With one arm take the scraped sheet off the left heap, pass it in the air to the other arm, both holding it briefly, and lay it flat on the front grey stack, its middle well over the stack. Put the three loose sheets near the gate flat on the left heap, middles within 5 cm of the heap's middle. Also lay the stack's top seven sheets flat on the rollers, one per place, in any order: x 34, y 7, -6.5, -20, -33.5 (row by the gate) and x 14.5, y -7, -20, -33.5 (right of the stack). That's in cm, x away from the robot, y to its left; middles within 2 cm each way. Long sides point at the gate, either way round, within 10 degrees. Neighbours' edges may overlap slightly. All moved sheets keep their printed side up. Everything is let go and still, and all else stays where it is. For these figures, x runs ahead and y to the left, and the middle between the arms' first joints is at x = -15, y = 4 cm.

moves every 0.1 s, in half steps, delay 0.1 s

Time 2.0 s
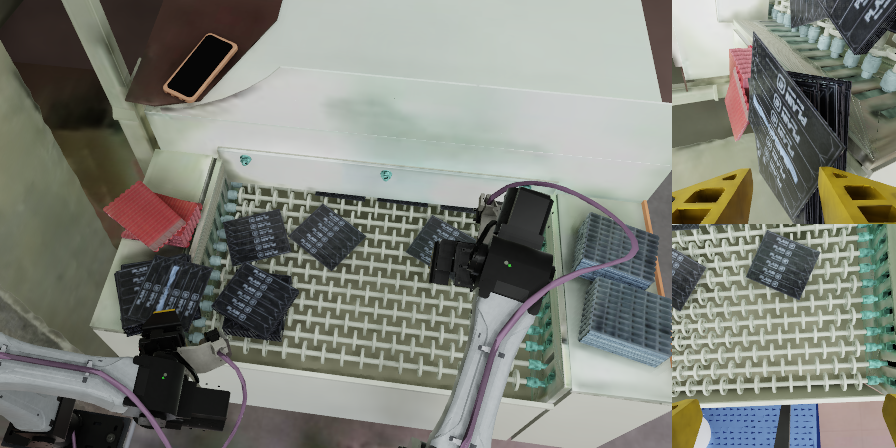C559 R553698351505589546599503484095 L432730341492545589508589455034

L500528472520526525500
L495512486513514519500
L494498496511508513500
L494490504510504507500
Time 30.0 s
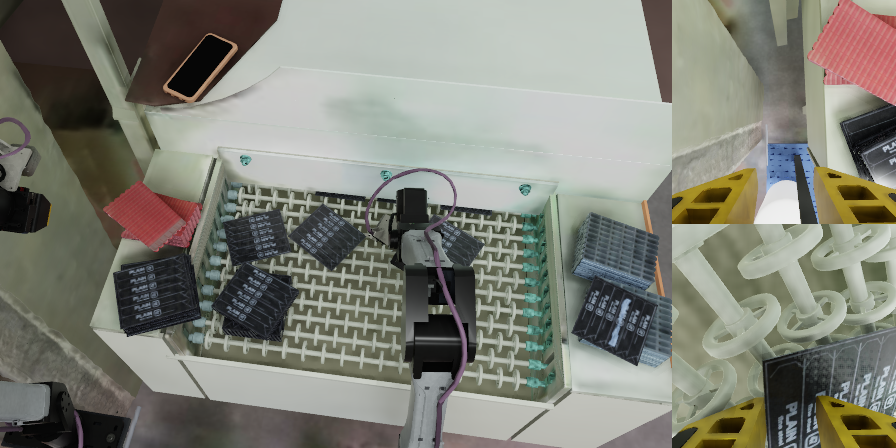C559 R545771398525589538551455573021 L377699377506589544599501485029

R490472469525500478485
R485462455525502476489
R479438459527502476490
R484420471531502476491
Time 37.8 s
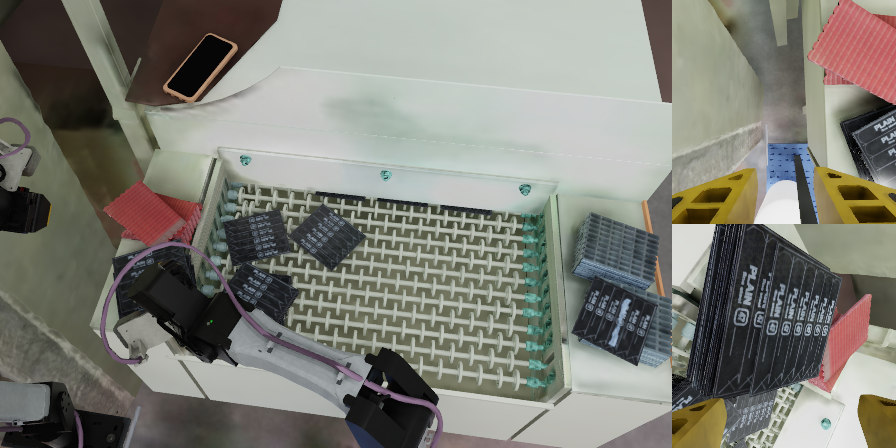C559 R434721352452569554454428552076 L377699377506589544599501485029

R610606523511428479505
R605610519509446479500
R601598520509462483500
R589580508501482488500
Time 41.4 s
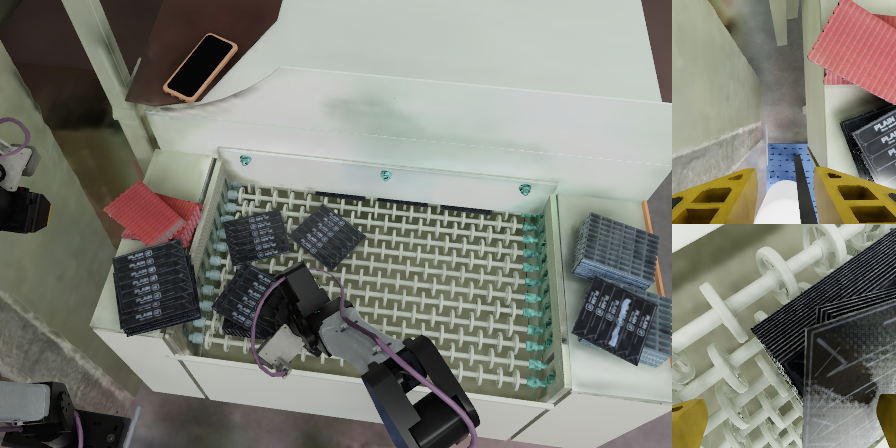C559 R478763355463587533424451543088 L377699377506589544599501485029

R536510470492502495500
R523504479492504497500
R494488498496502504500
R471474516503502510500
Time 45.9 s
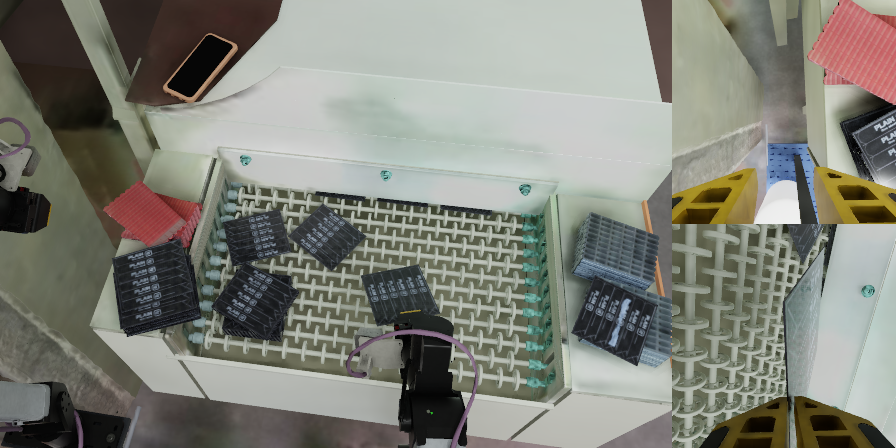C559 R534737347499558581490419558003 L377699377506589544599501485029

R598556496512530495500
R584552495510520495500
R566546494506518496500
R558542492502518498500
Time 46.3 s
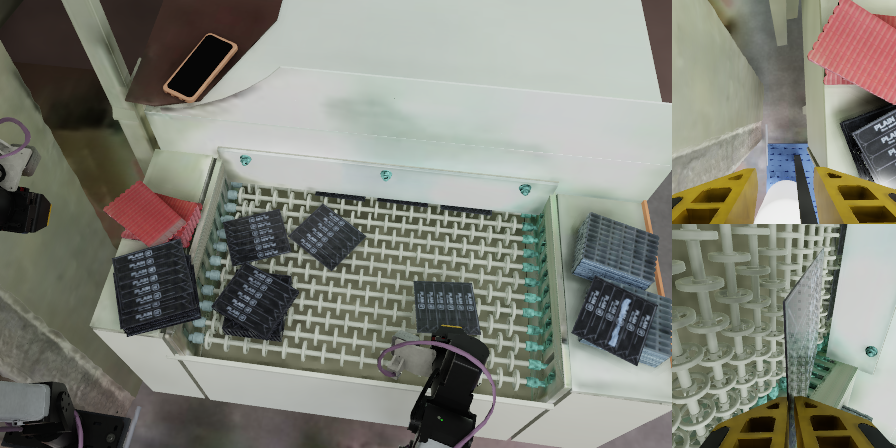C559 R552747345519556580502418557003 L377699377506589544599501485029

R535550488496514498500
R519562483492510501500
R506576472478506501500
R502586462464506504500
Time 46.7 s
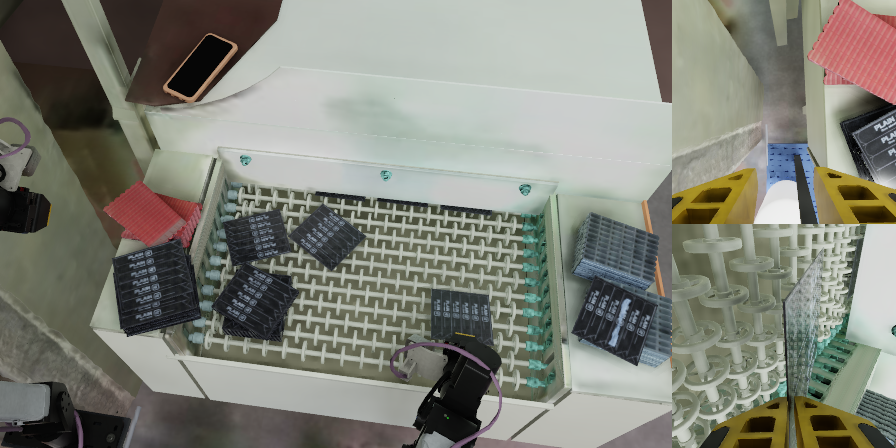C559 R557756343523560576507421560003 L377699377506589544599501485029

R502574468464506504514
R500568472468504504506
R496550476476502504500
R491536481482500503500
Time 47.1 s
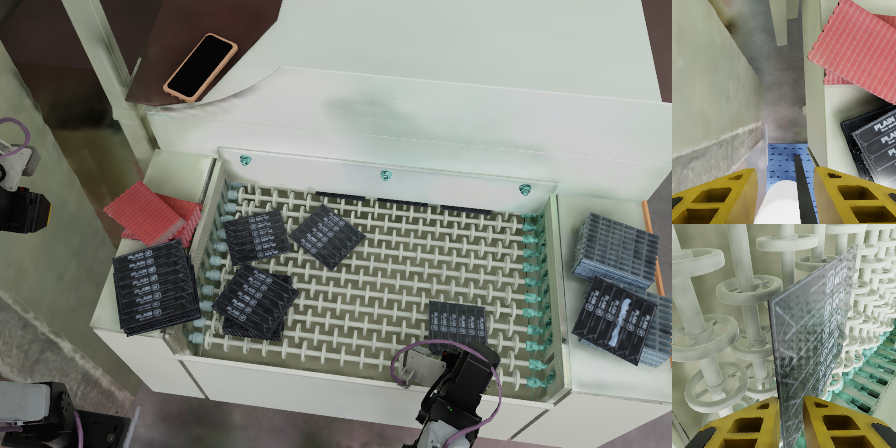C559 R558764340522571567511430571010 L377699377506589544599501485029

R484530473482498505517
R478534461478496507517
R463530446477484510509
R446526437477474512500
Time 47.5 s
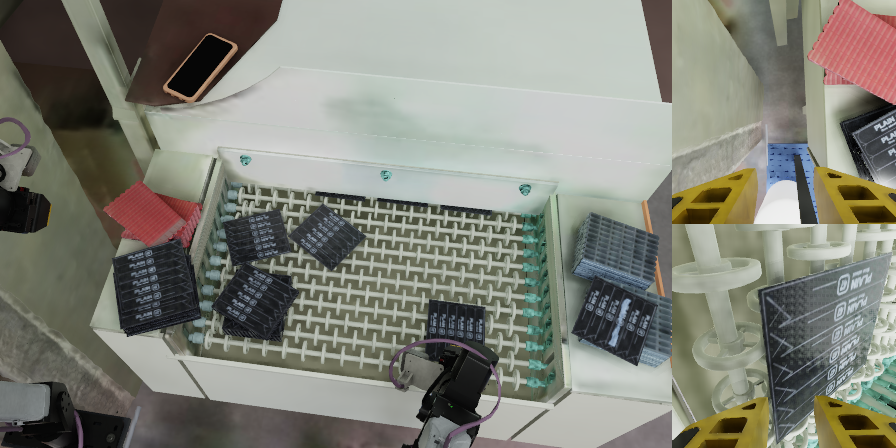C559 R556767338519575563511435575024 L377699377506589544599501485029

R449500449483470517500
R457482461485472523500
R453464483483470515500
R438458498482464503500
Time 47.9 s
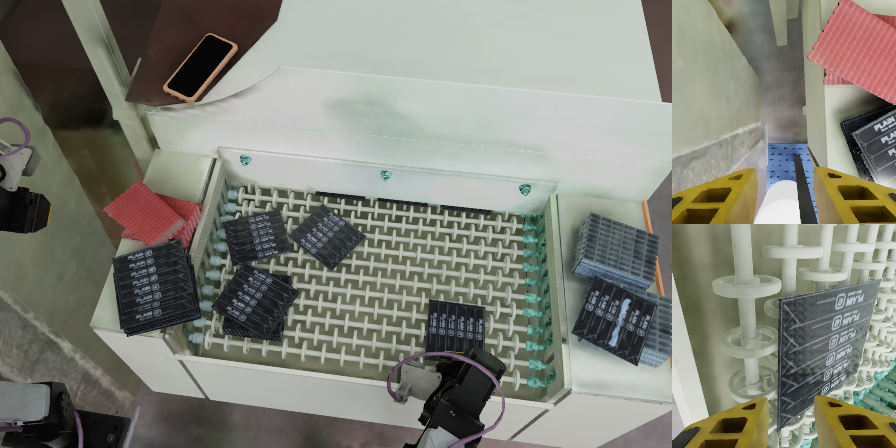C559 R553760335510576564504435576024 L377699377506589544599501485029

R411462518488460499540
R407466526494468496540
R398472529496468498540
R390472533496466498529
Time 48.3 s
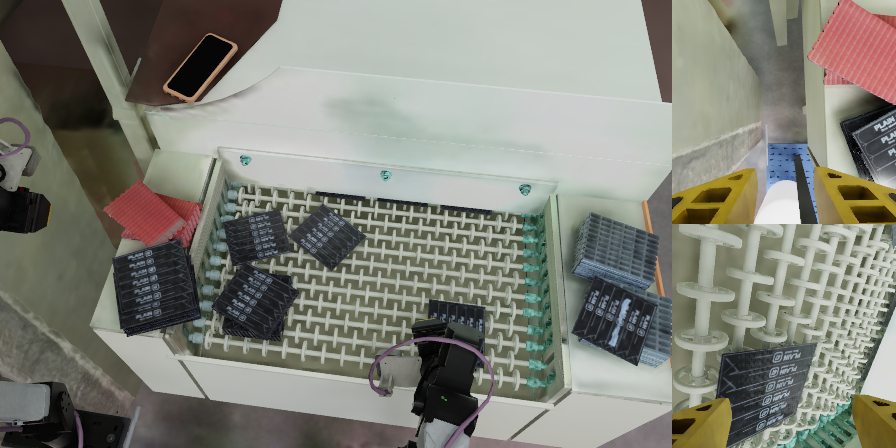C559 R538751342495575566482434573068 L377699377506589544599501485029

R370470534494456500519
R354468539494446500505
R340462542496440500500
R331460545500436500500
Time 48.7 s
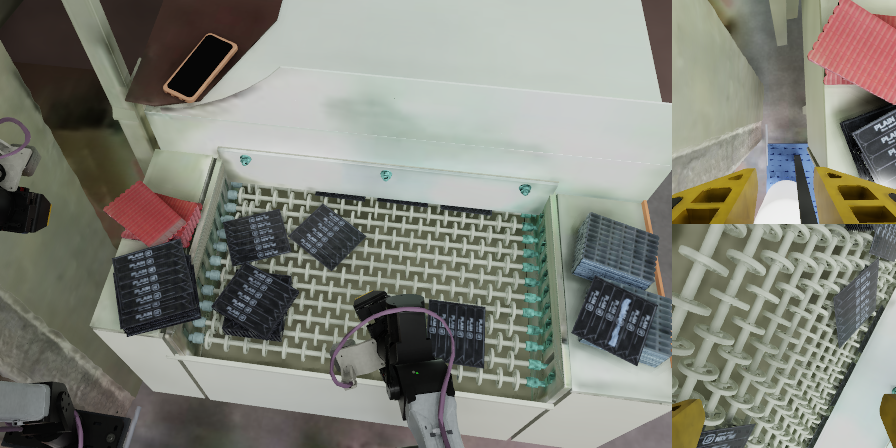C559 R513745348473576560459435564092 L377699377506589544599501485029

R327470547502440502500
R327484549504444502500
R346510542502454502500
R366532535498464500500
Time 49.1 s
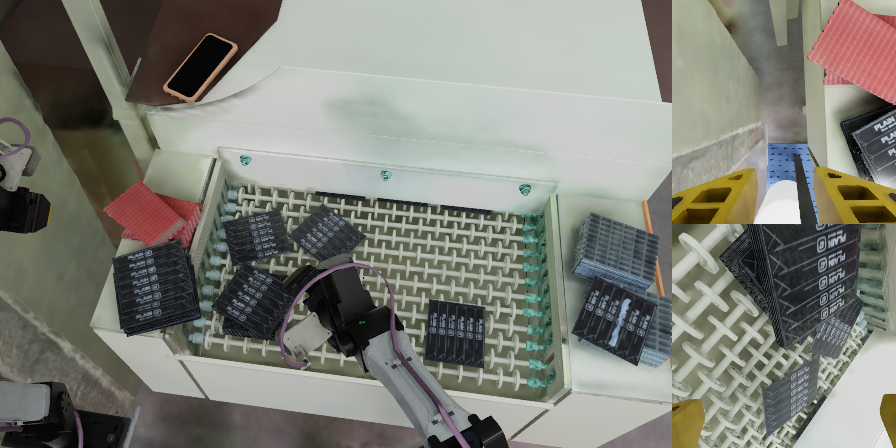C559 R481741359453576545439435545092 L377699377506589544599501485029

R407550514492476495500
R438554498487482491500
R469536492490490493500
R489522491492496495500
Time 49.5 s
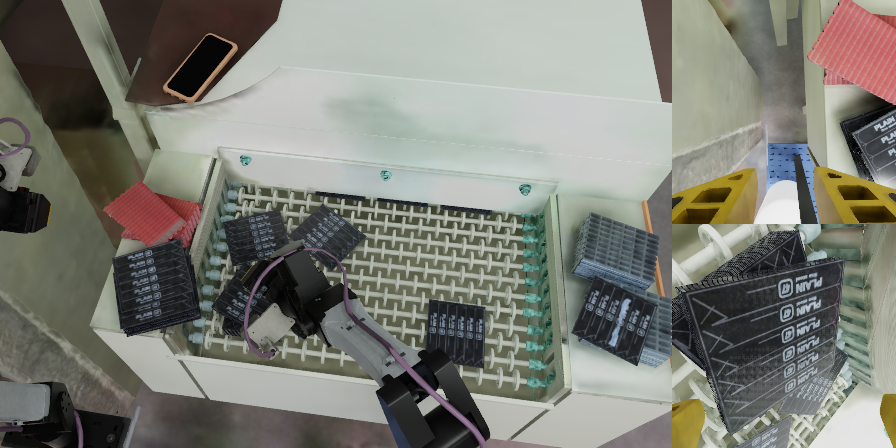C559 R468748361450578537433438541092 L377699377506589544599501485029

R499512490496498496500
R501512488496498496500
R501512488496498494500
R503512486494498494500
R503512488494498494500
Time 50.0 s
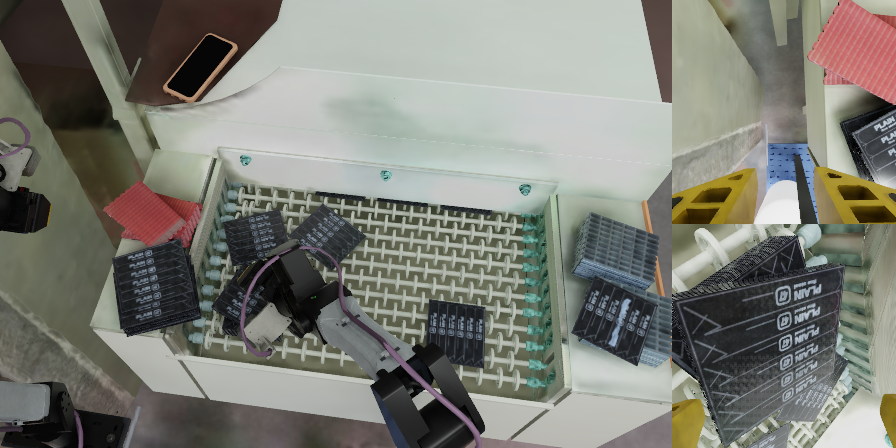C559 R467748361450578537433438540092 L377699377506589544599501485029

R505512490496500494500
R505510492
R504510494
R506508498
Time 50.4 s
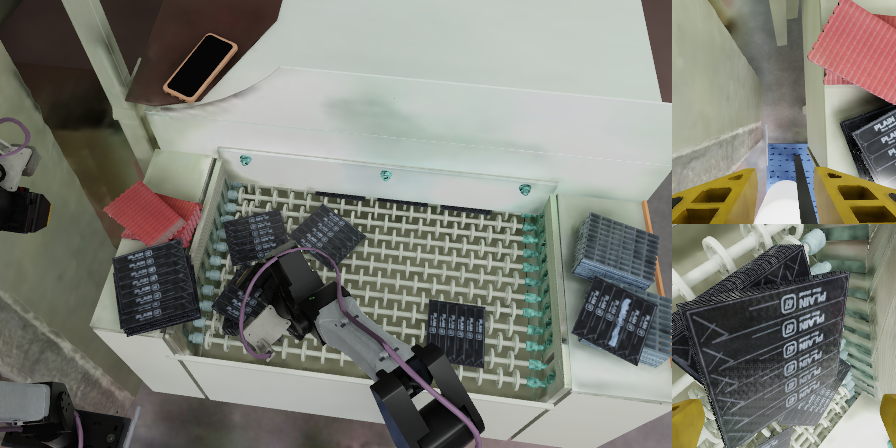C559 R467749360450580535431439541092 L377699377506589544599501485029

R506506500
R504504500
R504504502
hold
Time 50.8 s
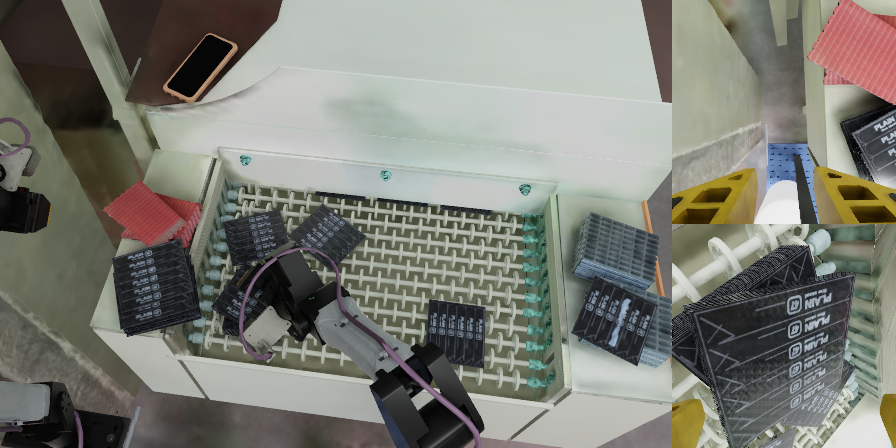C559 R467750360451580535431440541092 L377699377506589544599501485029

hold
hold
R504522498498500494500
R510542497495500488500
R512558495493500482500
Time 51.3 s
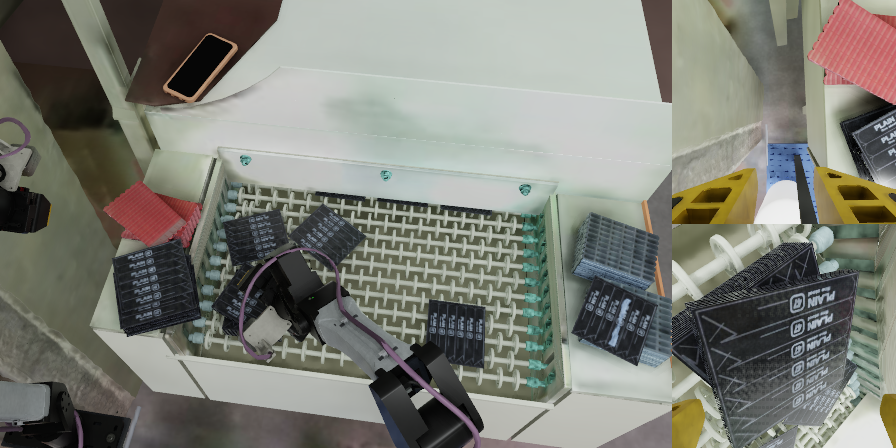C559 R468751360453581534430442542092 L377699377506589544599501485029

R514562493493500480500
R511562489491498483500
R511562487491498483500
R507554490491498487500
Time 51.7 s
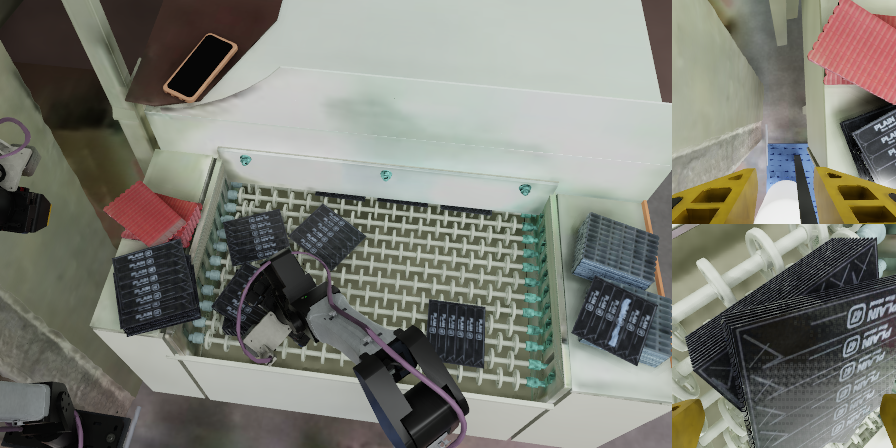C559 R469760360460587531425450544092 L377699377506589544599501485029

R501544490493498490500
R501524490496496496500
R507520484496494498500
R530518468494494496500
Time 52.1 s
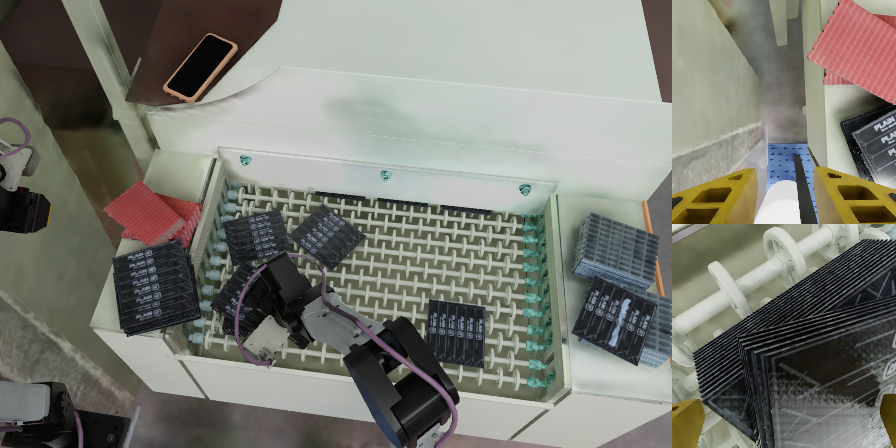C559 R469764360462588529424453544092 L377699377506589544599501485029

R549518455494492496500
R568518442490494495500
R580516435488496493500
R576516441488498493500
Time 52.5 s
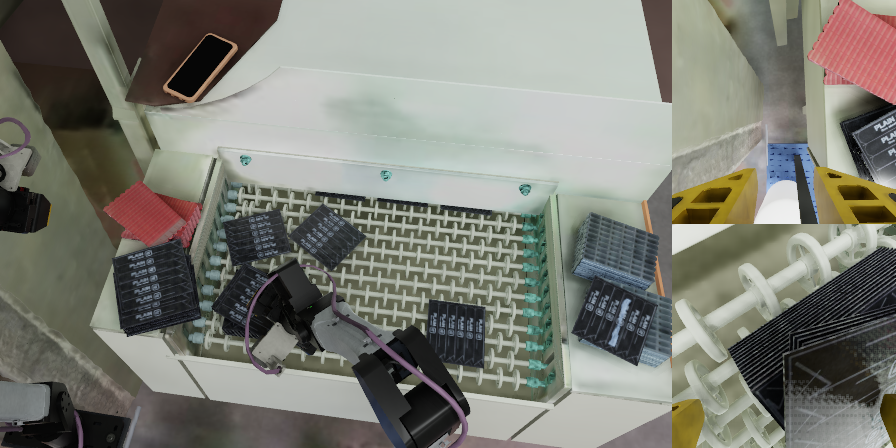C559 R475764356461587530423451541092 L377699377506589544599501485029

R573516443486500493500
R551508457488504495500
R534502470488506497500
R497486492494506506500
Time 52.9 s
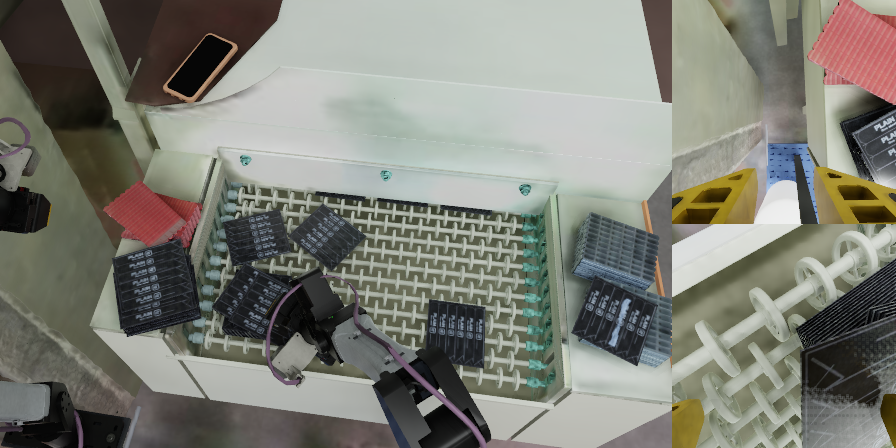C559 R481764352462588529423452542093 L377699377506589544599501485029

R471470514501506516500
R459466521505504518470
R450462529507502520470
R461474519505500514461
